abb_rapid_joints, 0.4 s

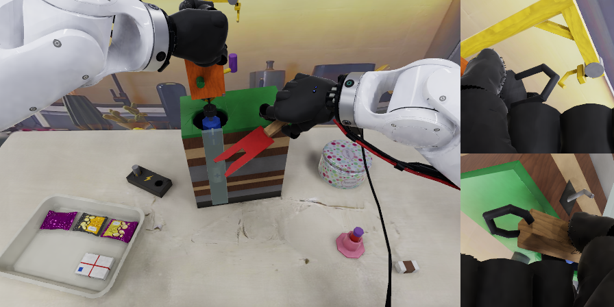R joints -50 -37 51 -110 -45 -26 24, 493 -96 306, 19 30 -93, -75 -57 -34, 14, tips -25 -131 204, -15 -145 199, -30 -119 117, -5 -123 123, 0 -119 94. L joints 5 -43 -18 -110 101 -40 -6, 565 41 458, 88 12 -46, 14 -99 0, 25, tips -4 122 219, 1 151 206, -11 112 130, -3 124 111, 16 121 105. Camera 71 -10 673, 69 2 -72, -2 -100 -4
T_ROB_R: MoveAbsJ [-50.5,-36.6,51.2,-110.5,-45.5,-25.6,24.2], vmax, fine, tool0;
T_ROB_R: g_MoveTo 14.3;
T_ROB_R: Set_thumb [-25.3,-131.2,204.2];
T_ROB_R: Set_index [-15.2,-144.7,198.6];
T_ROB_R: Set_middle [-29.5,-118.9,116.6];
T_ROB_R: Set_ring [-5.0,-123.0,122.7];
T_ROB_R: Set_little [0.3,-118.7,94.2];
T_ROB_L: MoveAbsJ [4.9,-43.3,-17.6,-109.7,100.5,-39.7,-6.1], vmax, fine, tool0;
T_ROB_L: g_MoveTo 24.6;
T_ROB_L: Set_thumb [-4.1,121.9,219.2];
T_ROB_L: Set_index [0.7,150.6,206.5];
T_ROB_L: Set_middle [-10.9,112.5,130.2];
T_ROB_L: Set_ring [-3.2,123.6,110.8];
T_ROB_L: Set_little [16.4,121.2,105.3];

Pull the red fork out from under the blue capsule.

T_ROB_R: MoveAbsJ [-55.7,-32.0,47.4,-115.8,-77.5,-31.3,0.1], vmax, fine, tool0;
T_ROB_R: g_MoveTo 0.0;
T_ROB_R: Set_thumb [-25.4,-131.3,204.2];
T_ROB_R: Set_middle [-29.6,-119.0,116.6];
T_ROB_R: Set_little [0.2,-118.8,94.0];
T_ROB_L: MoveAbsJ [4.6,-42.6,-14.9,-110.7,100.3,-37.6,-7.1], vmax, fine, tool0;
T_ROB_L: g_MoveTo 0.0;
T_ROB_L: Set_thumb [-4.2,122.4,219.1];
T_ROB_L: Set_index [0.5,151.0,206.7];
